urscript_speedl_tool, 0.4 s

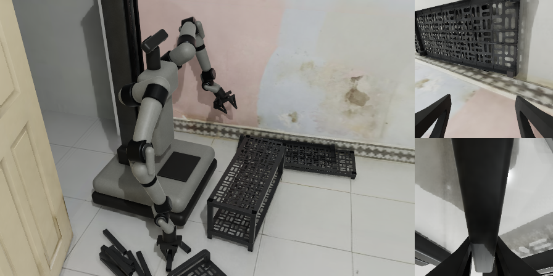R -158 1412 1165, -1 96 -29, 100 0 -3, 21. L 129 1167 1988, 56 81 -17, -78 58 24, 66. Camera 1451, 0 56 83, 100 0 0

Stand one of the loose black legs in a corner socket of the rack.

speedl(in_tool([-0.035, 0.048, -0.227, -0.02, 0.09, 0.01]), a=5) # right
rq_move(232) # right
speedl(in_tool([0.000, 0.000, 0.000, 0.00, 0.00, 0.00]), a=5) # left
rq_move(68) # left
